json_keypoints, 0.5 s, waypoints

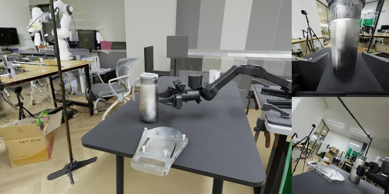R 617 393 116, 84 54 -5, 54 -84 0, 86. Camera 281 1198 426, 43 -84 -33, -89 -45 -1
{"arm": {"points": [516.6, 328.5, 121.9, 588.9, 437.8, 115.9, 646.1, 348.7, 116.0]}}

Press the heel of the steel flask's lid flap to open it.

{"arm": {"points": [536.2, 340.5, 120.6, 608.4, 449.9, 114.6, 665.7, 360.7, 115.0]}}
